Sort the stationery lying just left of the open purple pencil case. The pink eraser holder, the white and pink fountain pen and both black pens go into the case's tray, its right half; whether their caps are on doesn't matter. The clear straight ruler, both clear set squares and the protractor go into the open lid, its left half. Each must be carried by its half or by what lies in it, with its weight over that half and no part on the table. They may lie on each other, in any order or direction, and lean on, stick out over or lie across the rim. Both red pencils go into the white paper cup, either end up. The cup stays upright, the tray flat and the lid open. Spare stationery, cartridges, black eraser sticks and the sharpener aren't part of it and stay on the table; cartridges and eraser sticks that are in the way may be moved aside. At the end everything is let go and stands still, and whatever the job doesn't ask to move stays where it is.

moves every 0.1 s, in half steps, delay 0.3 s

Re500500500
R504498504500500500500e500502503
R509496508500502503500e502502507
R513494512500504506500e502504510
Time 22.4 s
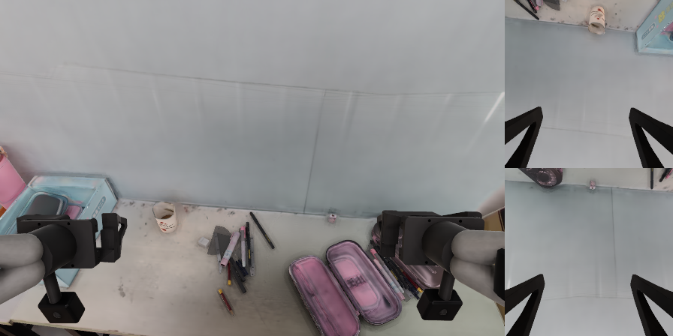C545 R566606324502563578400500503089e599617228 L439604323504562578400504502089e402617228

R519490518503504506500e502506513
R524490522503504508500e503508514
R527490524503506511500e505510518
R527490524501506514500e505510521
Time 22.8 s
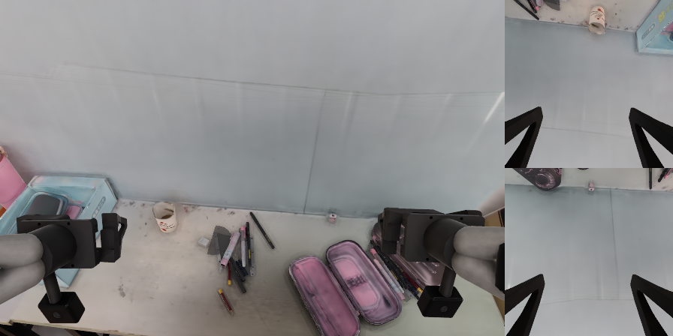C545 R567607326500564577400496503089e599618230 L439604323504562578400504502089e402617228

R530490530501506514500e505510524
R534492534502508515500e505510527
R533494535501508517500e504512528
R530496538499506518500e504510534
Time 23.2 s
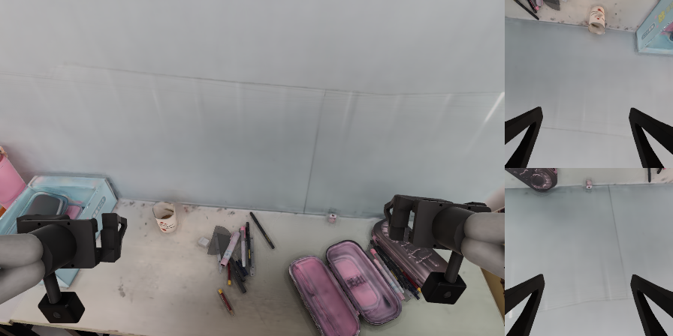C545 R571607331495565576401486506089e601620234 L439604323504562578400504502089e402617228

R530496541499506516500e506508538
R526500543498506517500e505508539
R523502546495504517500e505508542
R518506549495504517500e505506545
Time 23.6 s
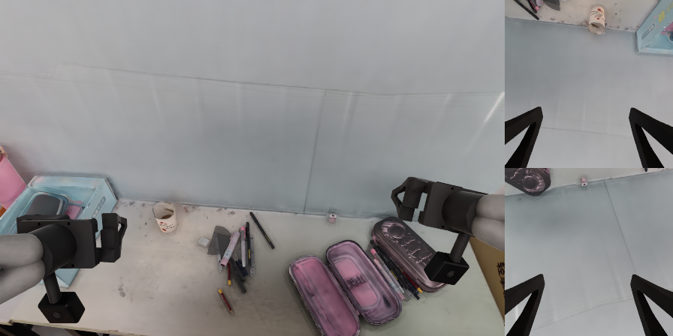C545 R576608338489566574404474509089e602621240 L439604323504562578400504502089e402617228

R511508550495502514500e502504545
R501512550494500516500e502502548
R495514550492498515500e501500550
R487516550491496513500e498498552
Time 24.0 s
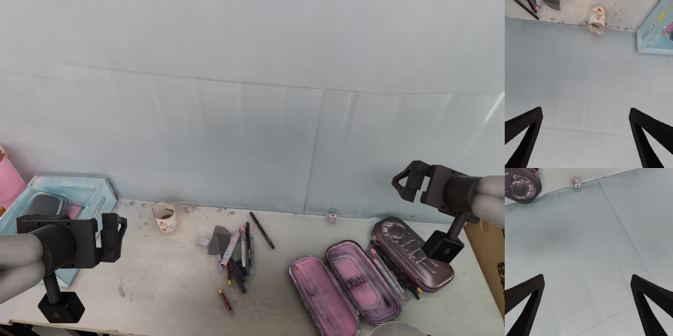C545 R578612348481569570408462512089e603623249 L439604323504562578400504502089e402617228

R478518551488496510500e498494555
R470518548488494508500e497492554
R461520546488492508500e494488554
R457522542487490505500e492486553
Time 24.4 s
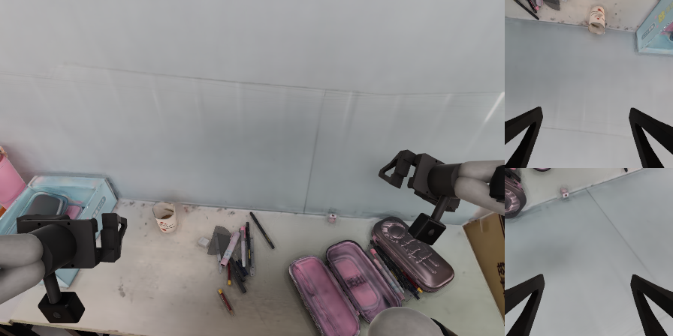C545 R574619357470573561412454513089e602622259 L439604323504562578400504502089e402617228

R449524538486490501500e492484553
R442524531486488498500e490480553
R439524525486486498500e489476550
R439526520486486495500e488474549
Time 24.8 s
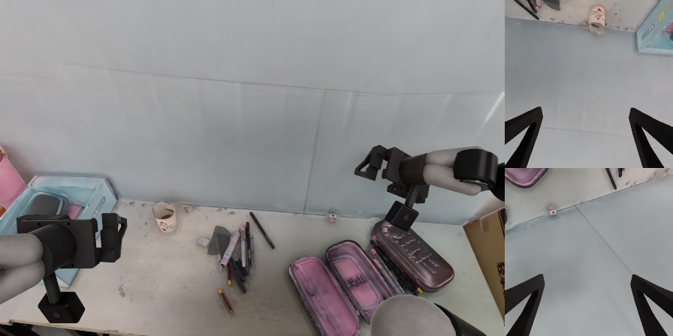C545 R564626365463579549413452511089e601620269 L439604323504562578400504502089e402617228

R440526513485486489500e487472547
R439526507487484488500e485470546
R443526502488484486500e483468542
R447528495488484484500e485468537
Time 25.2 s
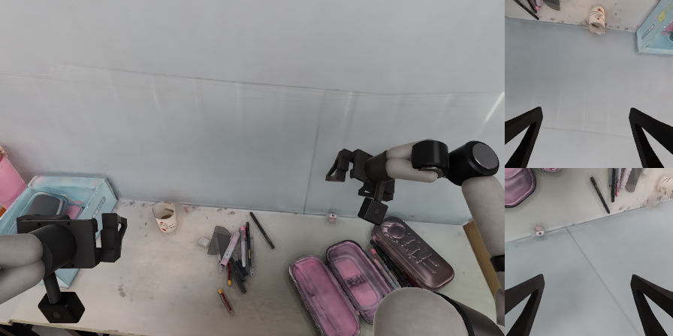C545 R550635367460585533411456507089e599615279 L439604323504562578400504502089e402617228

R453530489488484481500e485468535
R460530488489486479500e484468532
R467528486492486479500e484468529
R474528484492486479500e486468525
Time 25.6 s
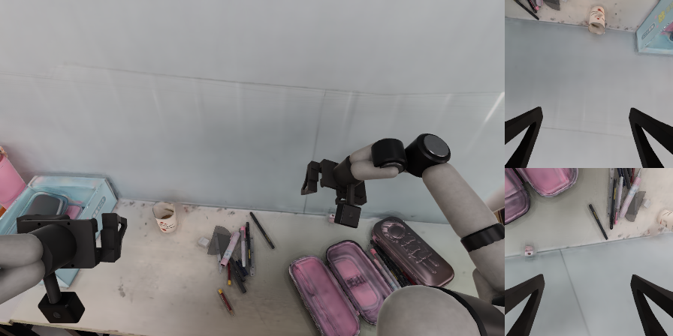C545 R539643364466592518406465500089e596610286 L439604323504562578400504502089e402617228

R482528481493486478500e485468522
R488526481495488479500e485470519
R494522483495490479500e487472518
R499520486496490480500e486474515
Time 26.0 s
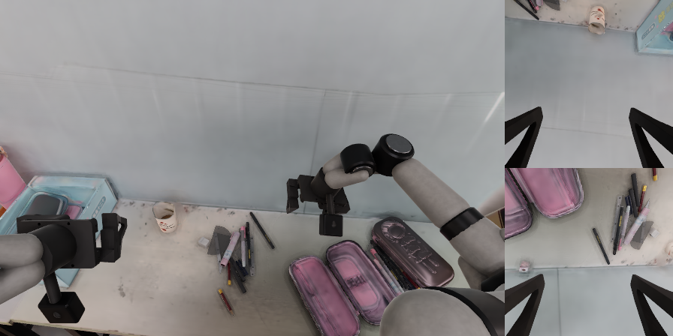C545 R532652358480598506402480491089e593603292 L439604323504562578400504502089e402617228

R501516487499490480500e488476513
R504514490499492483500e489478512
R505512494499494486500e491482510
R506508497500496489500e492486509
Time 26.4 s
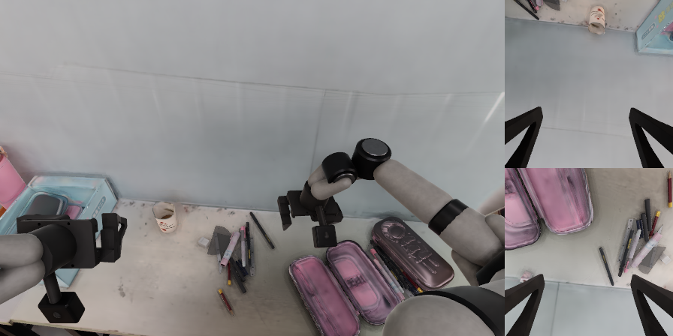C545 R531657353491600501402491485089e591599294 L439604323504562578400504502089e402617228

R504504498501496490500e495490506
R504502501501498493500e496492504
R503500506e497496503
R502498507
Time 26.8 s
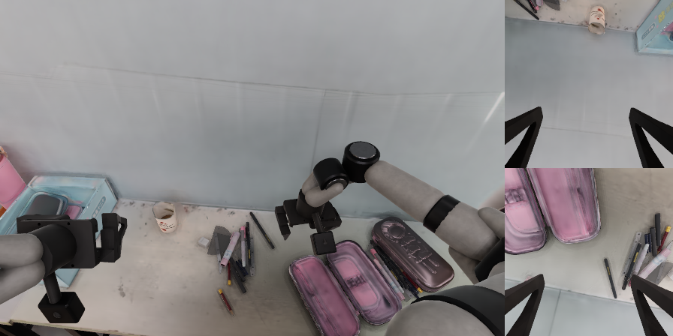C545 R532660351498600499402498481089e590597295 L439604323504562578400504502089e402617228

R500496506
R502496504
R503496506
R502498504
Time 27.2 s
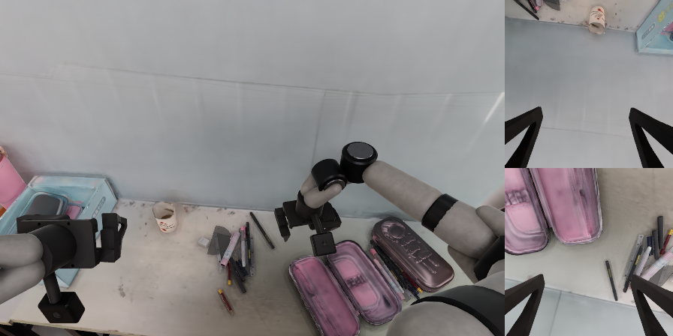C545 R532660351499600498402499481089e589596295 L439604323504562578400504502089e402617228

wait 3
Le500500500
L497498503e500500503
L496496507501500496500e497502506
L495496512501500493500e496502510
L494494516500500492500e495502514
L490490520500498489500e495502517
L487486523501498487500e494502519
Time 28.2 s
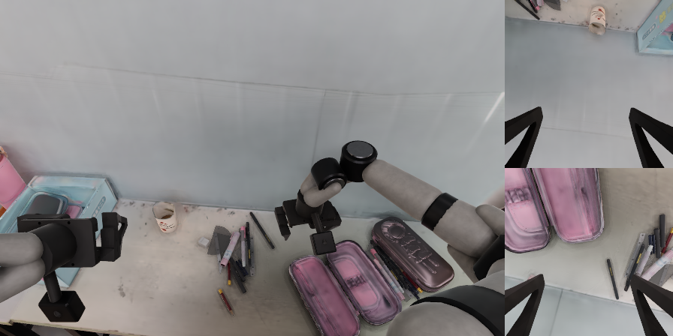C545 R532660351500600499402499481089e589596296 L439605324506563578400506503089e401617230

L484486526502498486500e494504522
L483484530502498486500e494504524
L486482533502498483500e491502527
L486482536501498482500e491502530
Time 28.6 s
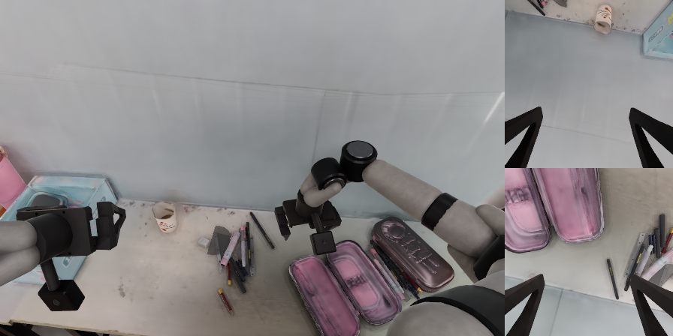C545 R532660351500600499402500481089e589596296 L437604329512563577401515503089e400618234

L486484539499498480500e492502533
L486482542499498480500e492500536
L486484544499498480500e492500536
L488486546499500480500e493498537
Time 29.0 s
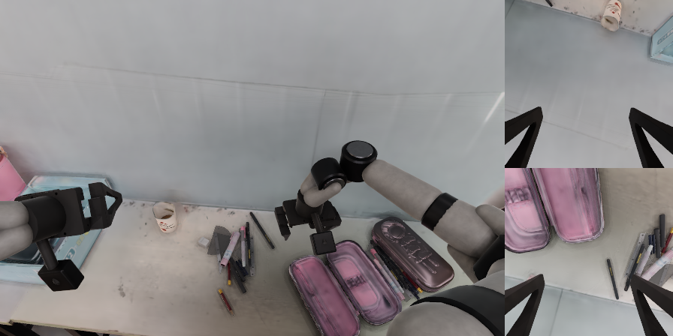C545 R532660351500600499402500481089e589596296 L435602335519562576404526502089e399618239

L492486547499500480500e493496540
L496486548496500480500e492494541
L502488548496502480500e493492543
L504492549495502482500e495490544
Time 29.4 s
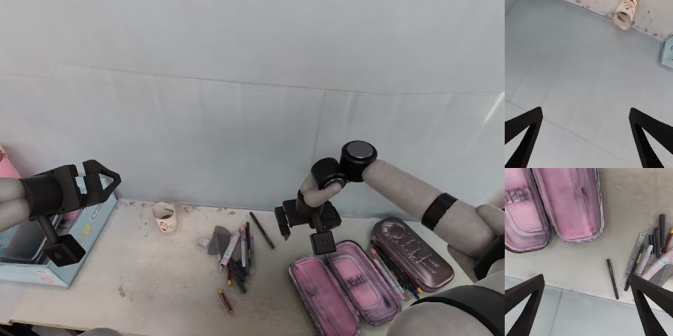C545 R532660351500600499402500481089e589596296 L433601344527562574408539502089e397618247

L509494549492504482500e496486545
L514494550491504483500e496484545
L516496550492502485500e498482544
L522500547491502486500e499480543
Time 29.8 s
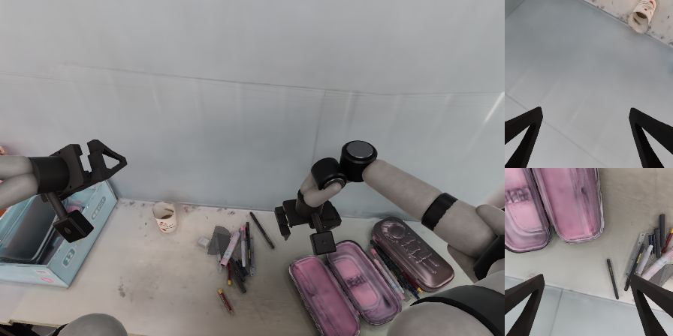C545 R532660351500600499402500481089e589596296 L435602353538562568414551501089e396616255

L527504544490504488500e501476544
L533506541488506489500e501474544
L536508538487506491500e502472542
L540512534487506493500e505468539
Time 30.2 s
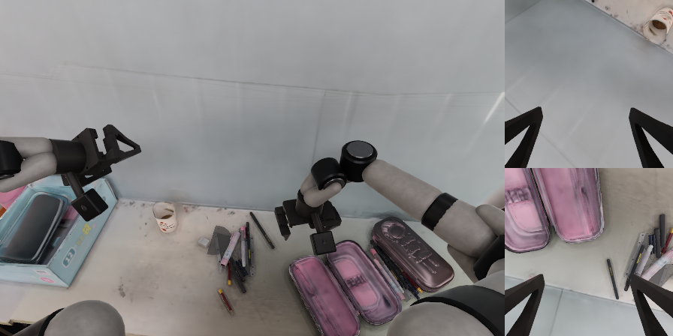C545 R532660351500600499402500481089e589596296 L440605363546565561419559499089e395612264

L541516529487506496500e504466537
L544520524486504501500e506466535
L542524519485504502500e508464532
L540528512485506505500e510462531
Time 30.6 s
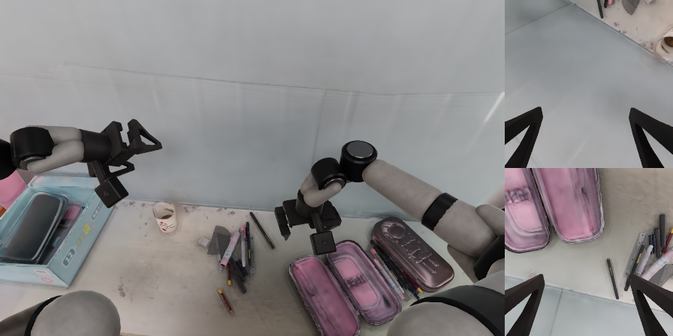C545 R532660351500600499402500481089e589596296 L449610369552569550422562496089e396606272

L536532508486504506500e510462525
L537532501488504508500e509460522
L531538496485504511500e511460521
L524540492485504513500e512460519
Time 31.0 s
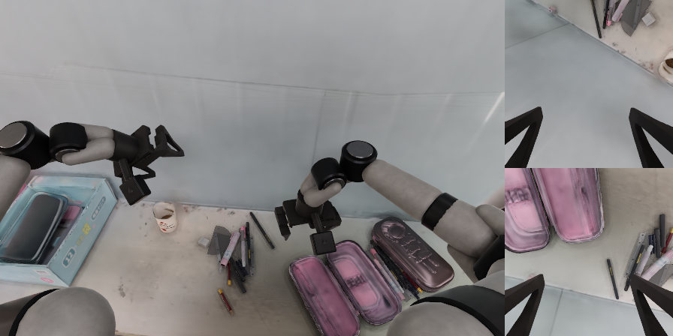C545 R532660351500600499402500481089e589596296 L458619370552577538419558491089e398599278

L518540489486504515500e512460516
L512542484488504516500e512460511
L505544483488502516500e512460508
L498544479489502517500e512462505
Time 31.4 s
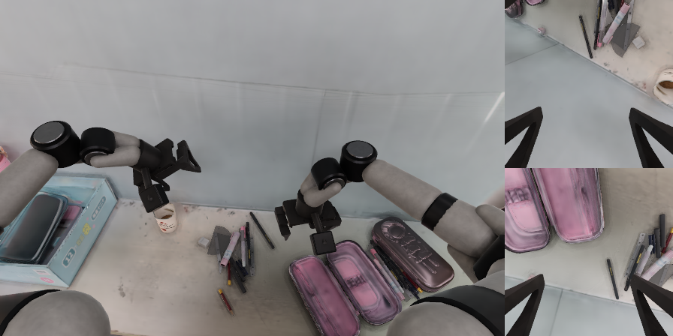C545 R532660351500600499402500481089e589596296 L464631366544587524413548488089e400590282

L491542478491500519500e511464502
L488540475491500519500e511464502
L480540474491500519500e511466500
L475536477494500519500e511468500
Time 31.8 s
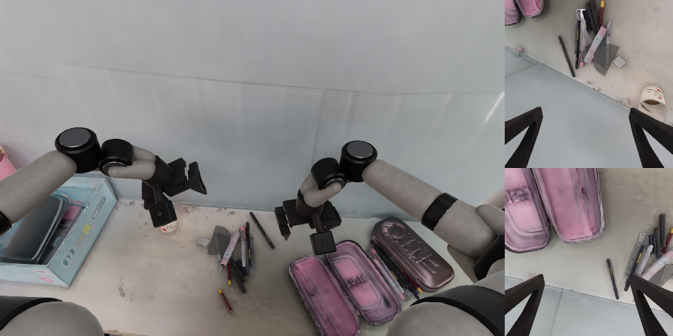C545 R532660351500600499402500481089e589596296 L464641361534593515408536486089e403584283

L471532479494500519500e510470498
L469530477494500519500e510472498
L466528477495500517500e510474495
L465524479495500517500e508476494
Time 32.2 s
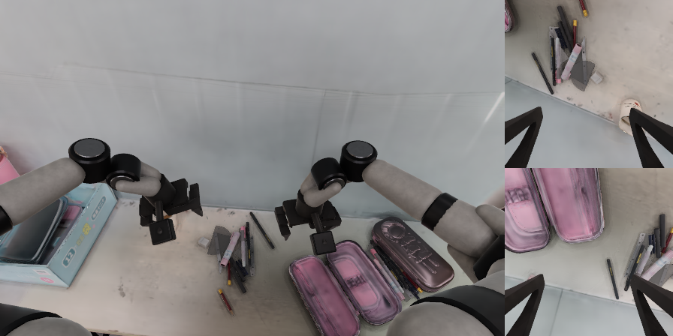C545 R532660351500600499402500481089e589596296 L460650354521597507404522484089e405577283

L464520483496498516500e507478495
L467516486498498514500e507480495
L468514487499498513500e505484494
L473512491499498510500e504488496
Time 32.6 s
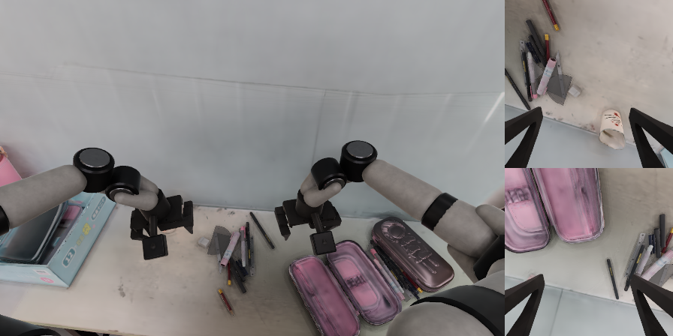C545 R532660351500600499402500481089e589596296 L453657348509600502402509484089e406573282

L480508492499500507500e503490497
L483506495500500506500e503492497
L493502499e501494499
L496502502e501498501
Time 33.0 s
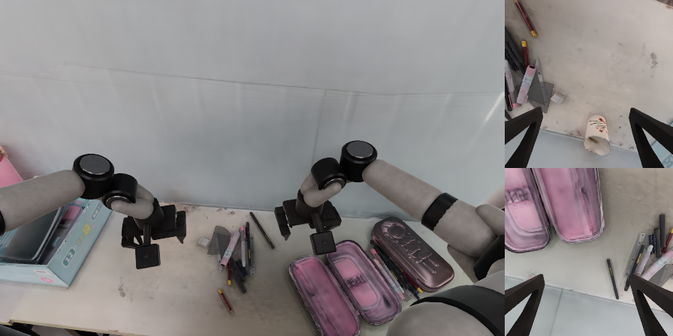C545 R532660351500600499402500481089e589596296 L447660345501600500401501483089e407570281

L497502503
L497502503
L499500504
L499500504
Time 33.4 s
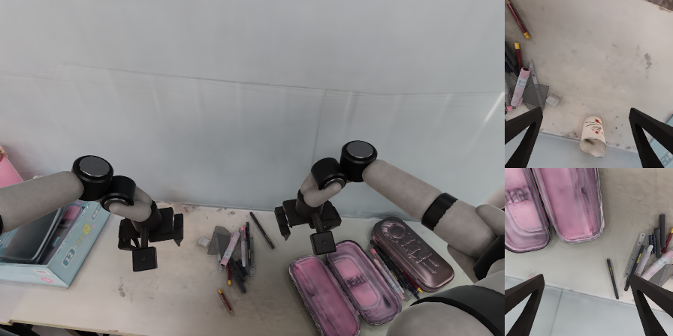C545 R532660351500600499402500481089e589596296 L446660344501600500401501483089e407569281

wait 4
R486514515501496501492
R474528531503492500492
R459538539503486503480
R454544539502484504484e445526539
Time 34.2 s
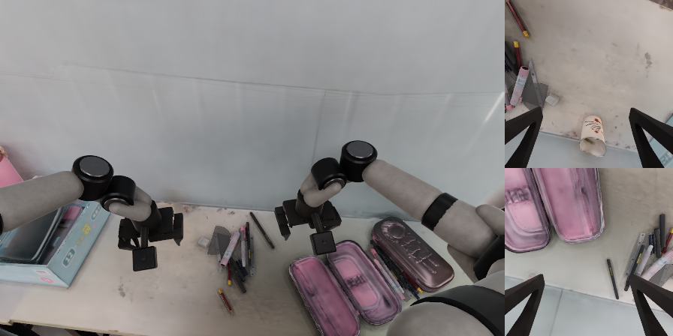C545 R532661353501600500402501481085e587597297 L446660345500600500401501483089e407569281

R452544538502486504493e444522538
R451536539503484503486
R445534542503484506486
R446540538502486507493
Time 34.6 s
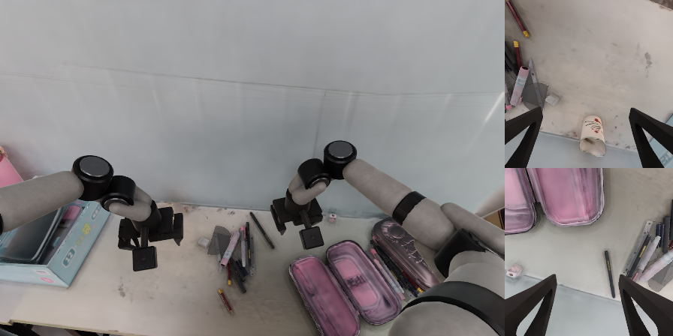C545 R525670363501600503404502471061e576605305 L446660345500600500401501483089e407569281

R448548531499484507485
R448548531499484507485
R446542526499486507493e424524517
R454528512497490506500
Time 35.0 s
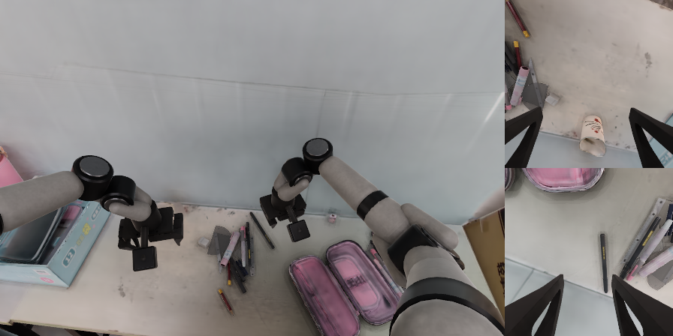C545 R518678374500600507407503462037e563612310 L446660345500600500401501483089e407569281

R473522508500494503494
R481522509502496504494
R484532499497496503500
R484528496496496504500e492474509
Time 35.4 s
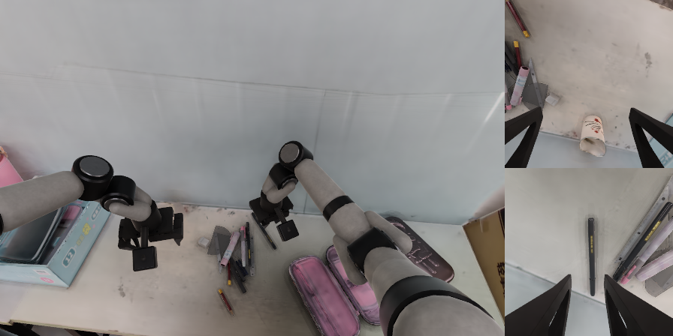C545 R513684378498600508410502457029e552616312 L446660345500600500401501483089e407569281

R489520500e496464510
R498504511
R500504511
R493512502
